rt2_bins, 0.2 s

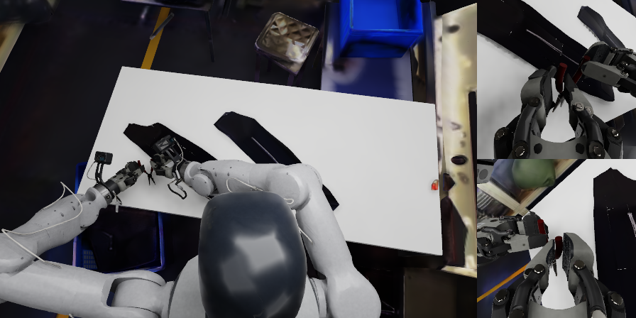R 433 308 129, 37 86 -35, 70 -50 -50, 9. L 417 356 117, 70 -56 -45, -28 -79 54, 9. Camera 74 6 1144, 34 0 -94, -2 -100 -1

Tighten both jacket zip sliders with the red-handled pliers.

0 130 119 128 126 128 137 255 130 117 129 129 127 132 255
